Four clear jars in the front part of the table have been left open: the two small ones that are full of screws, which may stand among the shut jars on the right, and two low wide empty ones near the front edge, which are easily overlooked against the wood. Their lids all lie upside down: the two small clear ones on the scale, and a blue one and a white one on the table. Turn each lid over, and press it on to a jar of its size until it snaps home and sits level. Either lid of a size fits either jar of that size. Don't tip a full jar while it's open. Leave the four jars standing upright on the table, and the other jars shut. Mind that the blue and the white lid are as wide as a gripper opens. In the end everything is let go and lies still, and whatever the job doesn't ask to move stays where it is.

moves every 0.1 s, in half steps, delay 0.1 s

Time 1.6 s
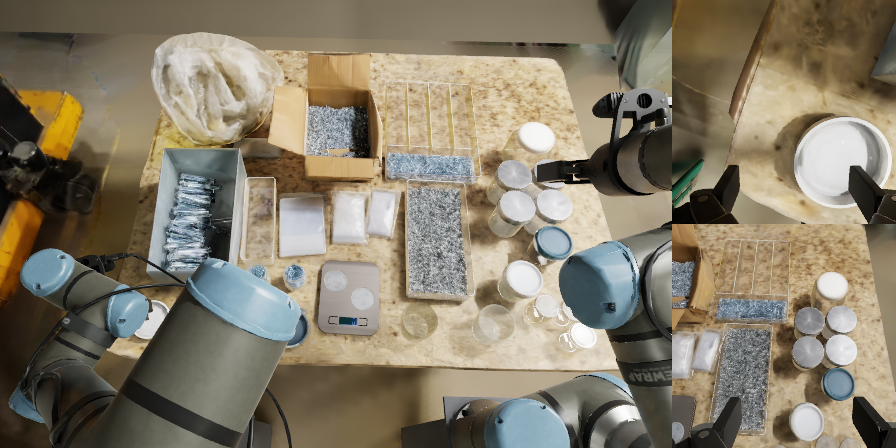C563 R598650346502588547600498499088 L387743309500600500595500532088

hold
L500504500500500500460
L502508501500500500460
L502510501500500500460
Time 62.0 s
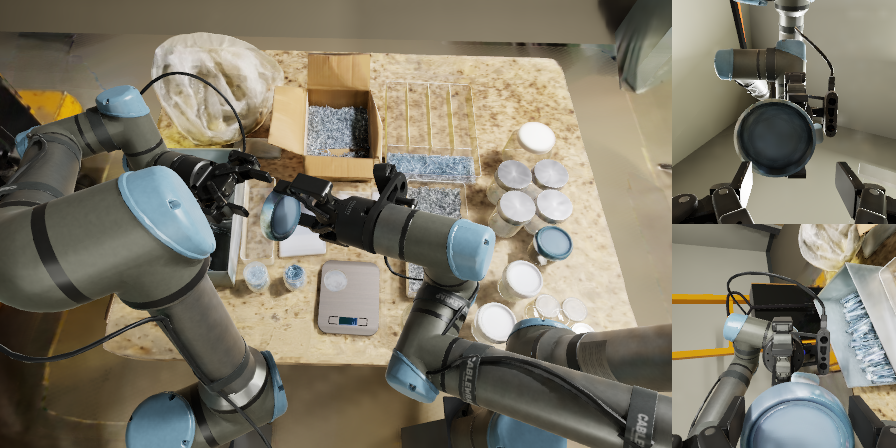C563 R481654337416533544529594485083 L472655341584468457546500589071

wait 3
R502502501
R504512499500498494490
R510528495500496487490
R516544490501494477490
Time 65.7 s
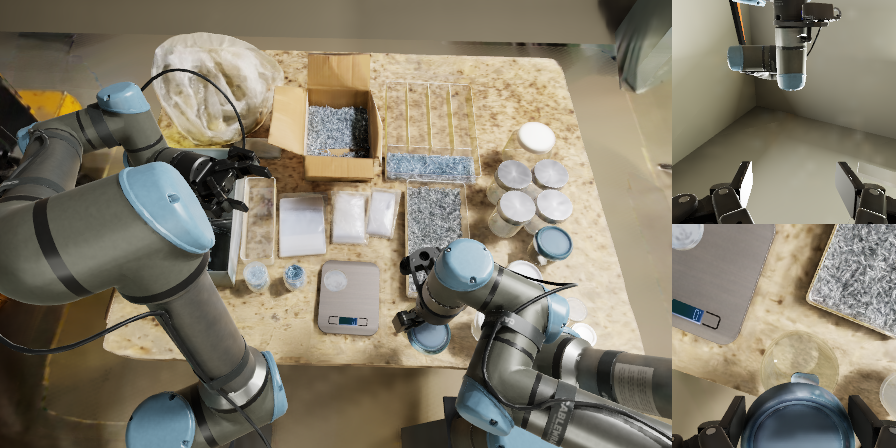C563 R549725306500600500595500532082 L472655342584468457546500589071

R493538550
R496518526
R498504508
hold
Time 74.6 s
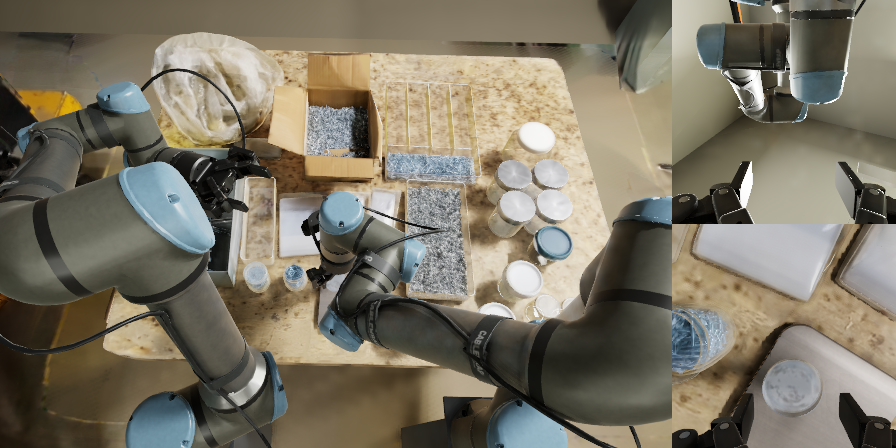C563 R505741334500600500588500547071 L472655342584468457546500589071

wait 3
R500504500
R500508500
R500512500
R500512500
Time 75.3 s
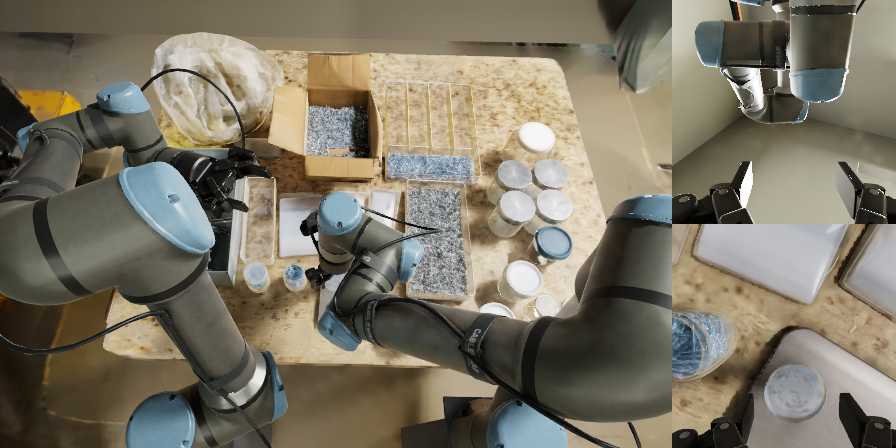C563 R504742335499600500588500547071 L472655342584468457546500589071

R501512498
R501510498
R501510498
R500508500
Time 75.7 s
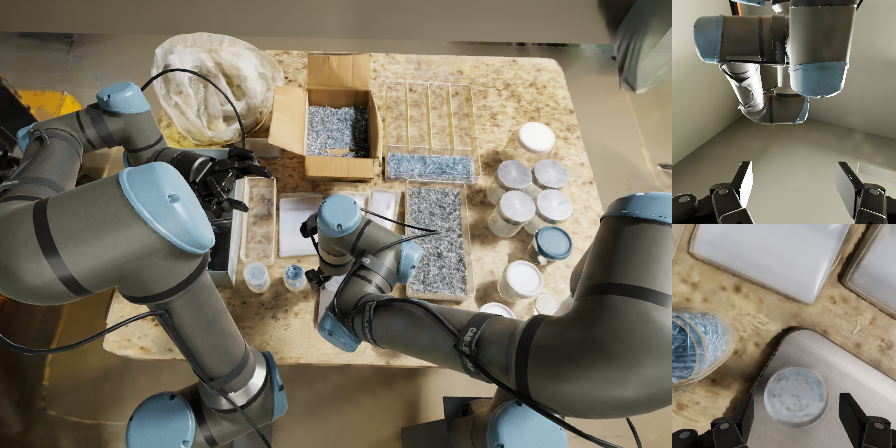C563 R504744334499600500588500548071 L472655342584468457546500589071

R501506498
R503506499
R503506499
R502508501
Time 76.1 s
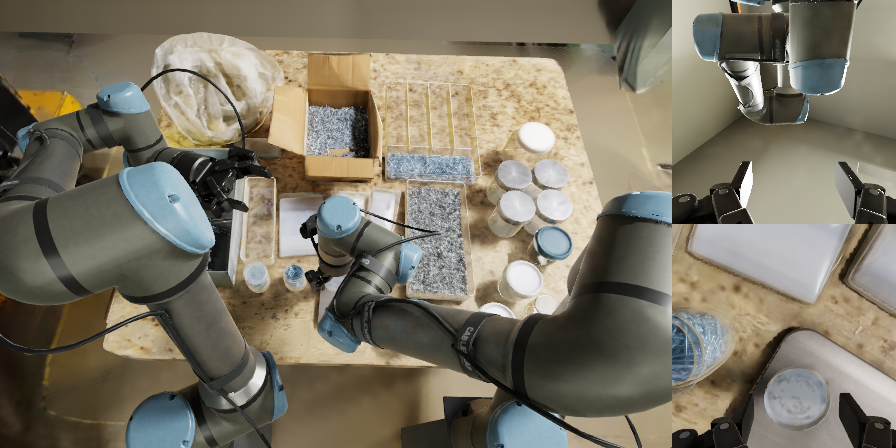C563 R504744334499600500588500548071 L472655342584468457546500589071

R502508501
R502508501
R503506499
R503508499
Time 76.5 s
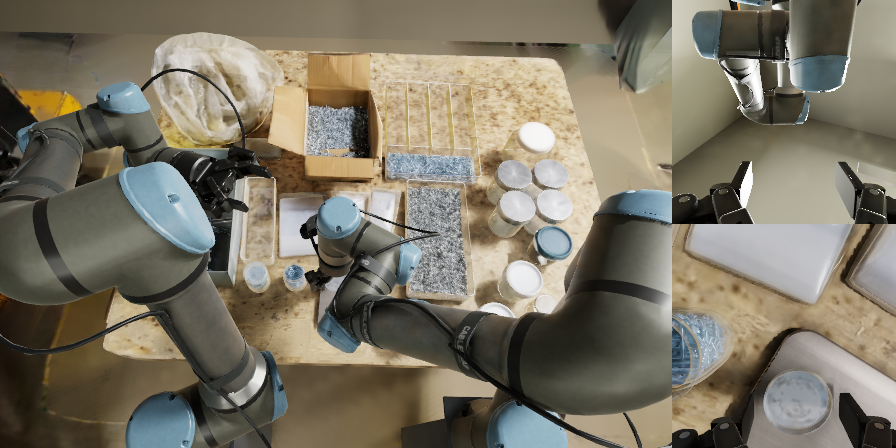C563 R504745334499600500588500548071 L472655342584468457546500589071

R503508499
R500508500
R502504501
R502504501
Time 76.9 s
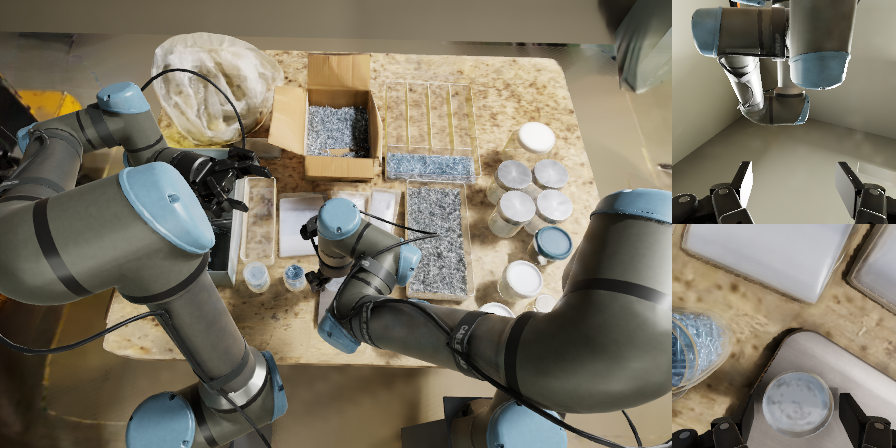C563 R504746334500600500588500548071 L472655342584468457546500589071

hold
hold
R503502499501498498460
R501502498500498500460
R501502498498498499460
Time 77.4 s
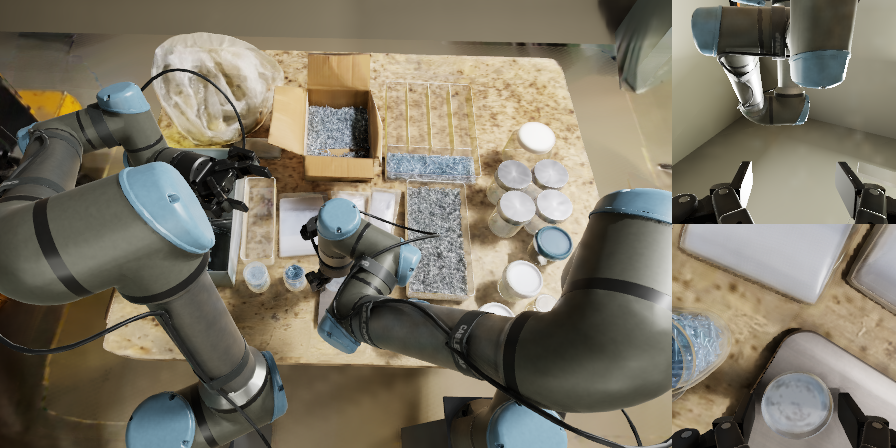C563 R504747334500600500588500548062 L472655342584468457546500589071

R500500500498500499460
R500500500501500498460
R500500500501500498460
R498486499
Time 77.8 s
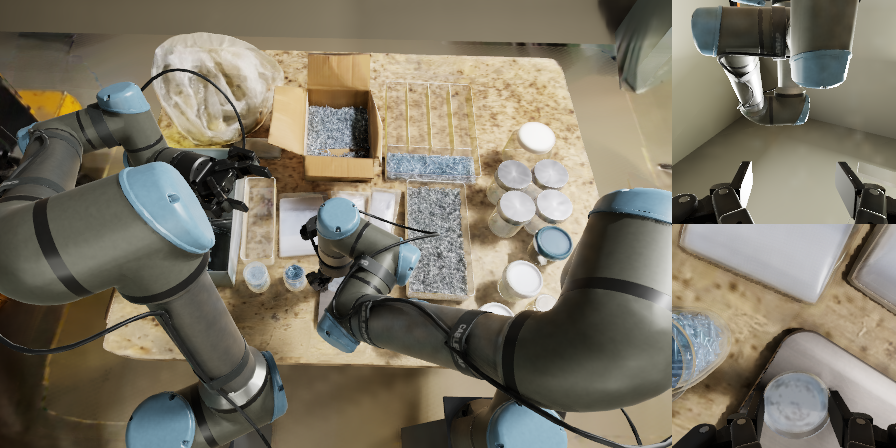C563 R504747334500600500588500548054 L472655342584468457546500589071

R496450501
R492404504
R495372503
R502374501
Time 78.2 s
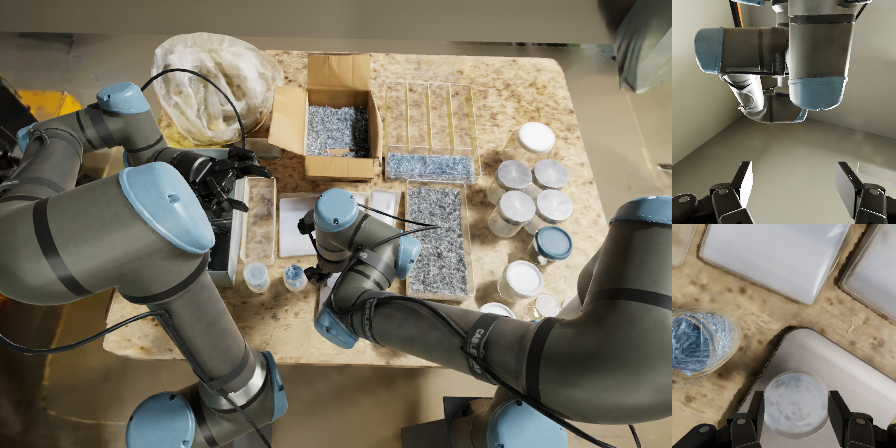C563 R504736335501600500588499548054 L472655342584468457546500589071

R505406497
R503454499
R500486500
hold
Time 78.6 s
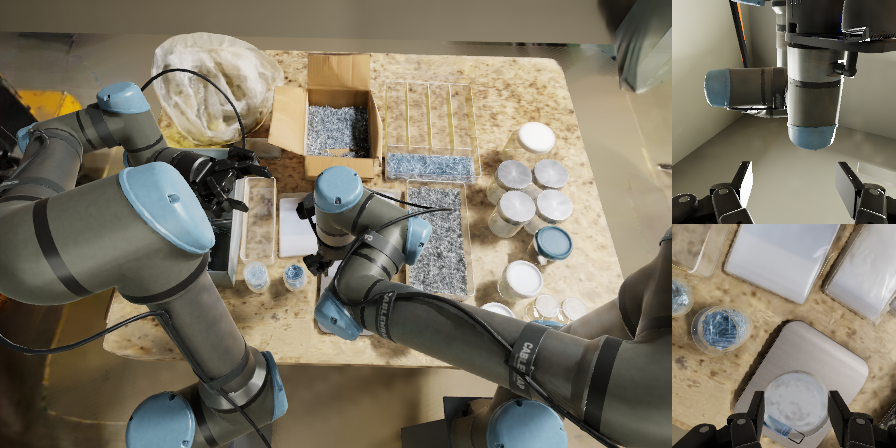C563 R504722334501600500588500548054 L472655342584468457546500589071

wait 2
R496496501501502503490
R486490506506508508490
R471480512509514518490
R459468517513522525490
R450454520515528534490
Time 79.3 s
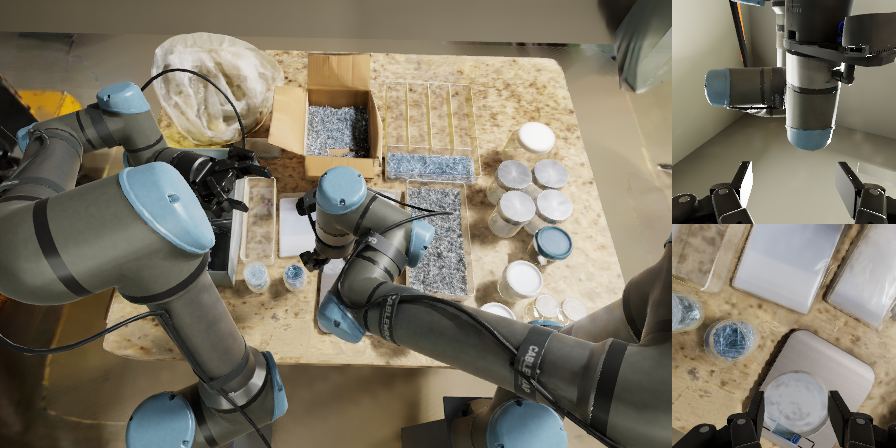C563 R501720336494600504590504543054 L472655342584468457546500589071

R441440521517536541490
R438426523516538549490
R437410520514540555490
R443396516512540562490
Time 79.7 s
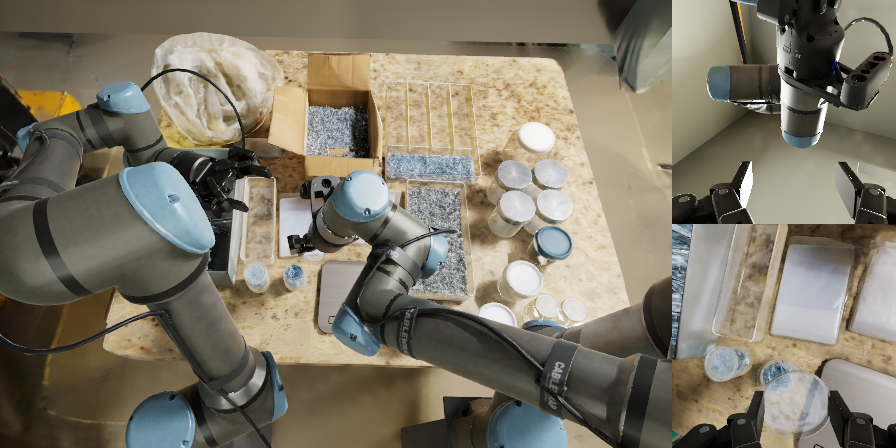C563 R490708340470594518594526524054 L472655342584468457546500589071

R449384509507540565490
R461376505502538568490
R471370497498534568490
R482370490496530568490
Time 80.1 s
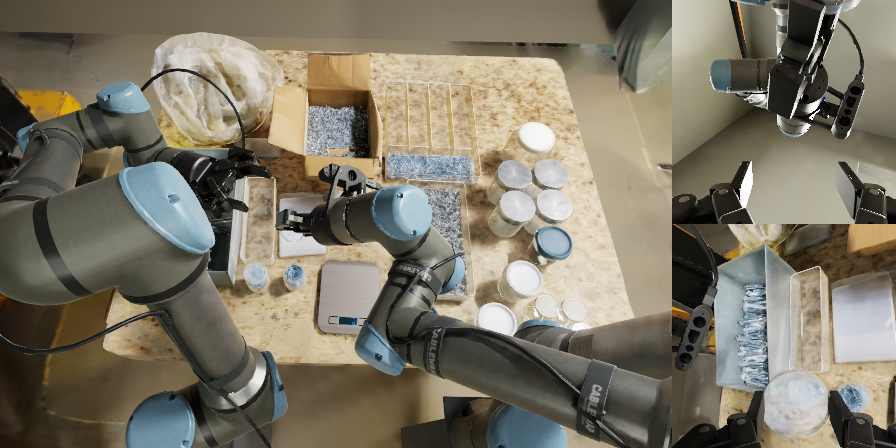C563 R481687342441574533579562503054 L472655342584468457546500589071

R494374486494526565490
R503384482492520558490
R510398480492516552490
R514416481493510544490
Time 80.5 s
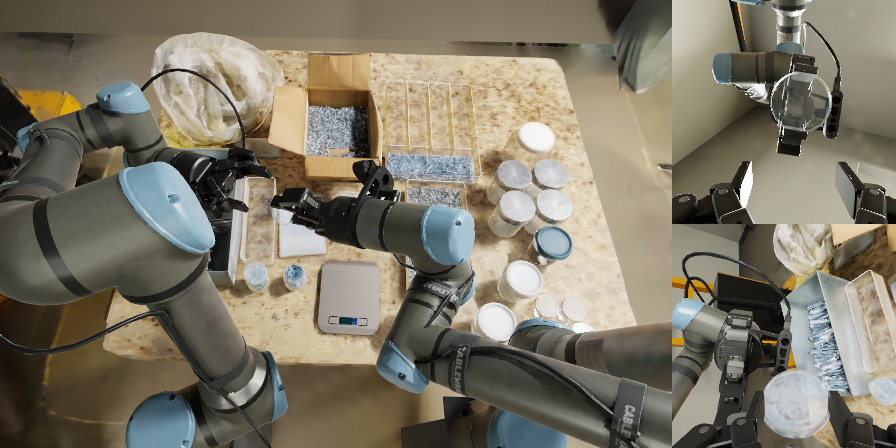C563 R480664339422547541548587490054 L472655342584468457546500589071

R513436485494508534490
R509462490496504520490
R504482495497502510490
R503496499
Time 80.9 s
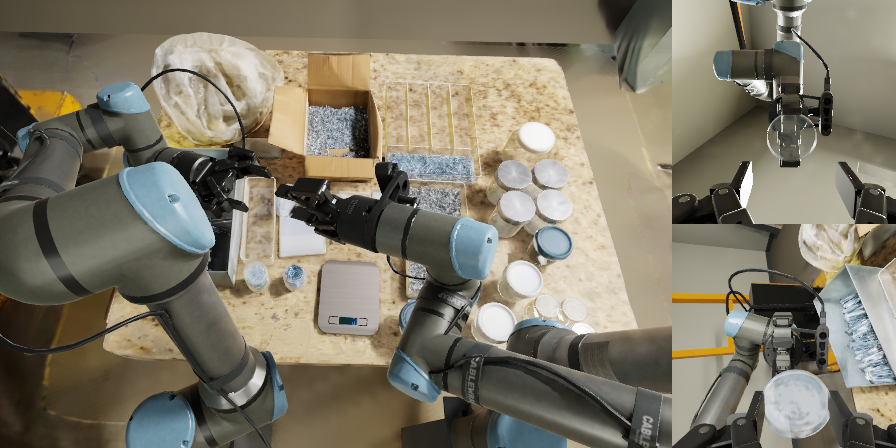C563 R482654337416533543530594485054 L472655342584468457546500589071

hold
hold
hold
L527496487
L576486463
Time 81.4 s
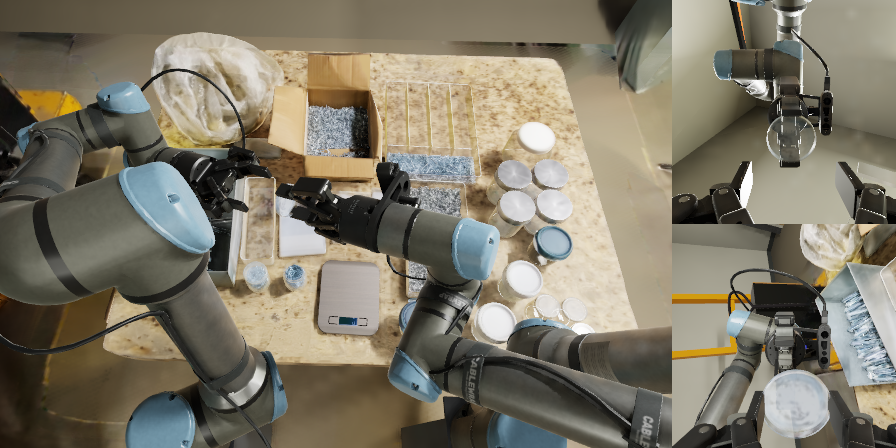C563 R482653337416532543529595485054 L473655342584468457546500589071

L597482451
L563486465
L518496489
hold
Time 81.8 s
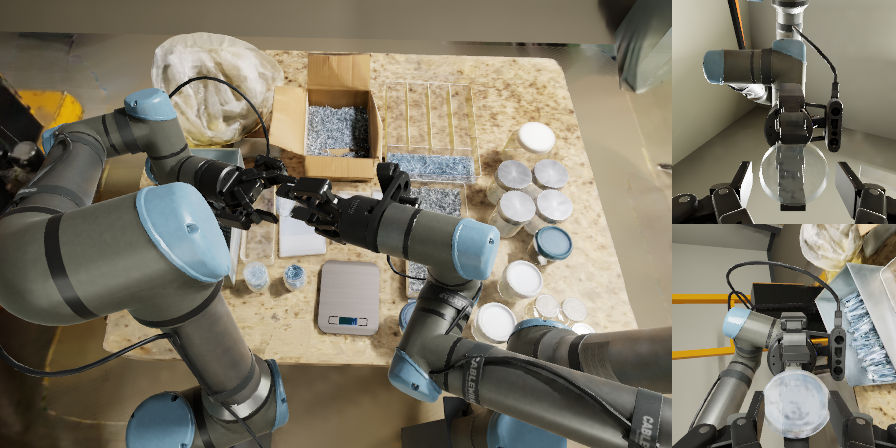C563 R482653337416532543529595485054 L485652336584468457546500589071

hold
hold
L500498500500500500460
L500498500500500500460
L500498500500500500460
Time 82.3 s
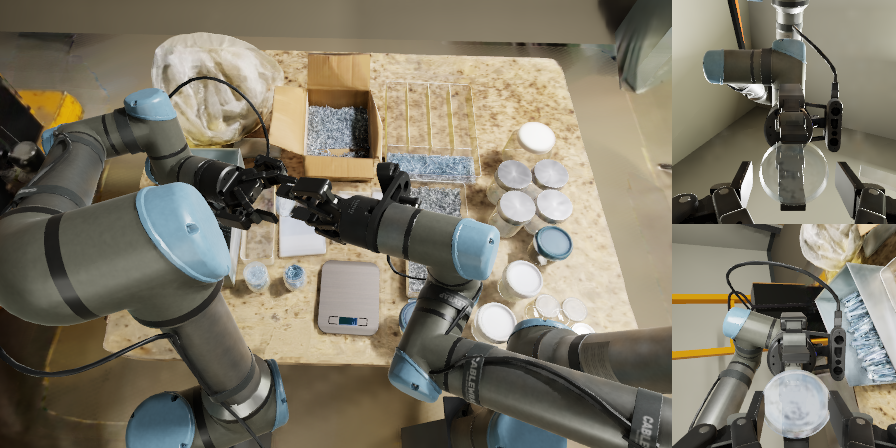C563 R482653337416532543529595485054 L485652336584467457546500589063

L501500498500500500460
L501500498500500500460
L501500498500500500460
R499502502501500498534
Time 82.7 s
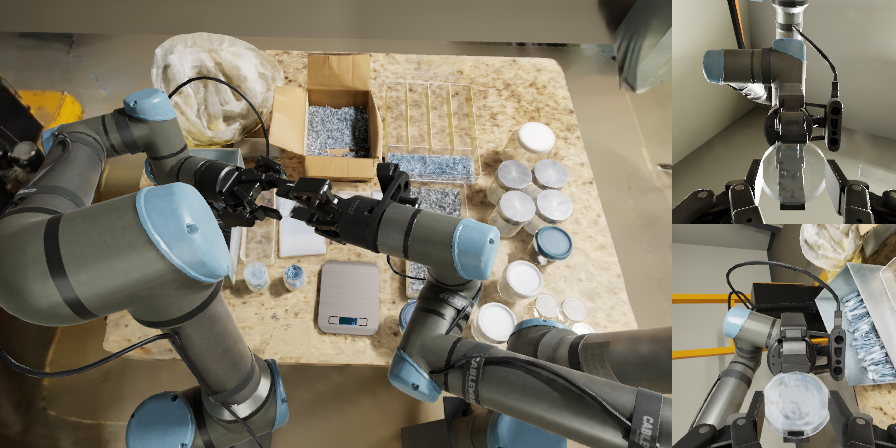C563 R482653337416532543529595485054 L485652336584467457546500589055

R499502502501500498534
R499502502501500498534
R500498500500500500525
R500498500500500500512
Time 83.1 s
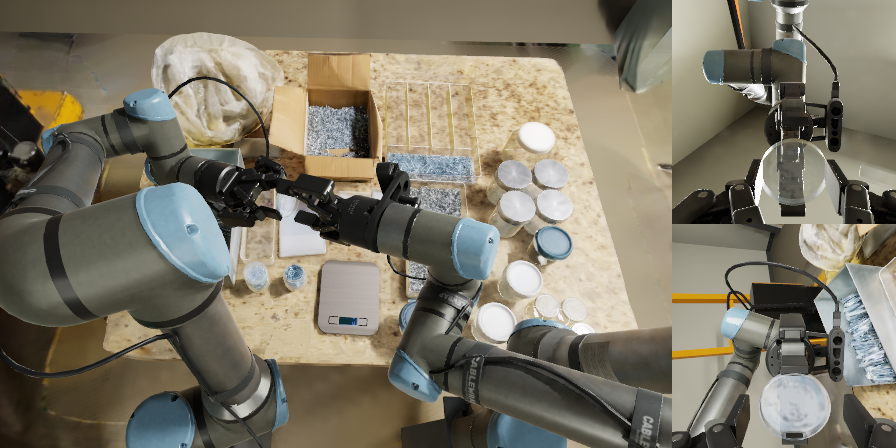C563 R482654337416533543529594485082 L485652336584468457546500589055

hold
hold
R518490497
R561472485
R613452468
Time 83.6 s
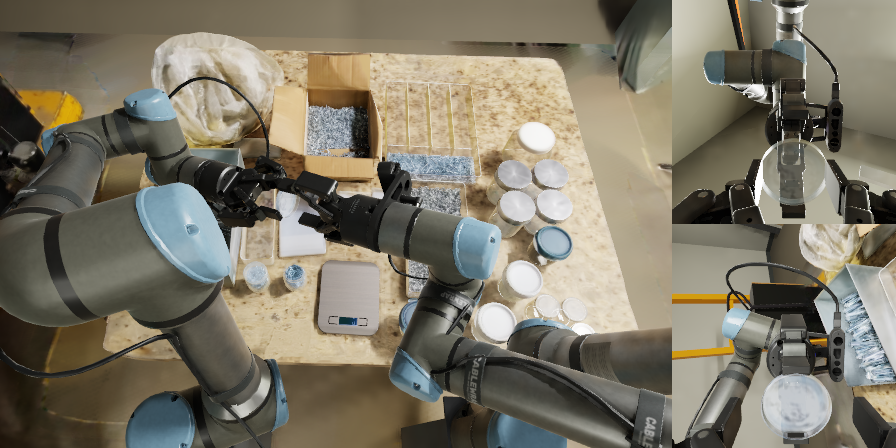C563 R484652337416533543529594485088 L485652336584467457546500589055

R645450453
R640460447
R600478460
R546492479
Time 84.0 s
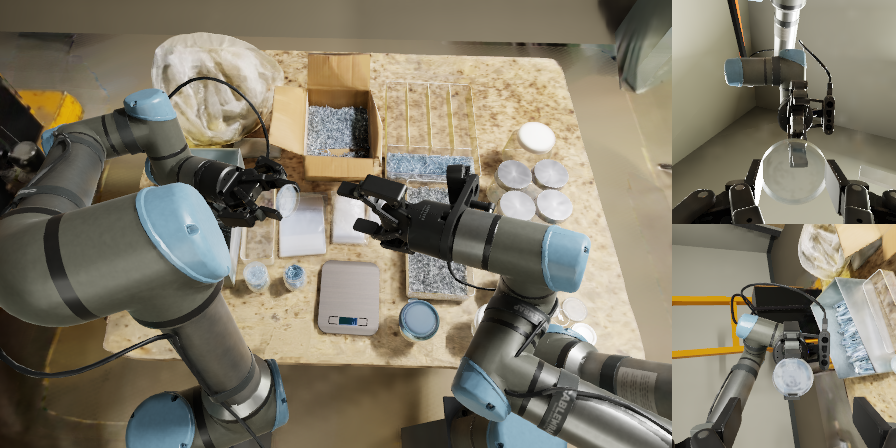C563 R507644329416533543529594485088 L485652336584467457546500589055

R510500495
hold
hold
hold
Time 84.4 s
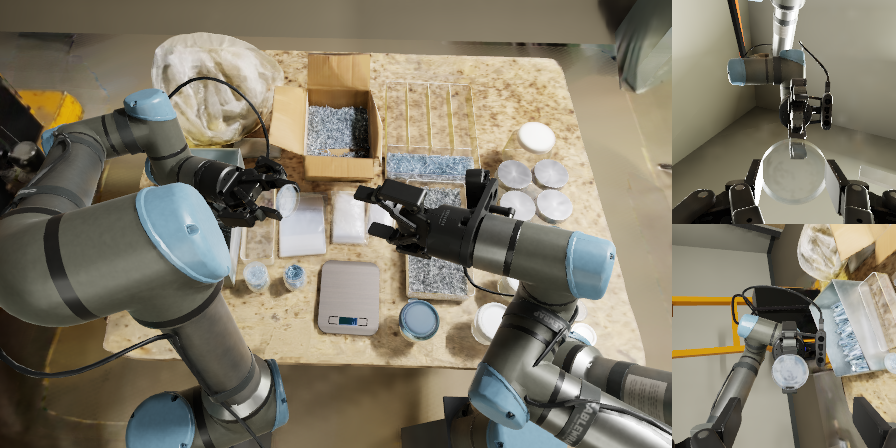C563 R511644327416533543529594485088 L485652336584467457546500589055

L501502498
L504508489504504501490
L507520477507510504490
L512532462512516510490
L513544452513518512490
L514554442516522515490
